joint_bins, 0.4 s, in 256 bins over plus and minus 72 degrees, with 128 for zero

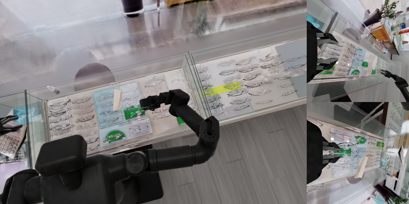R joints 88 -83 -57 -116 -24 -6 48, 301 -309 46, 11 62 -78, 99 1 14, 15. L joints 24 62 32 -109 22 23 -81, 366 402 147, 24 -67 -70, -94 -34 0, 49. Camera 42 -313 1155, 24 -5 -97, -25 -97 -1

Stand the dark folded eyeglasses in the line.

128 127 129 128 128 128 126 38 128 128 128 128 128 128 128 119
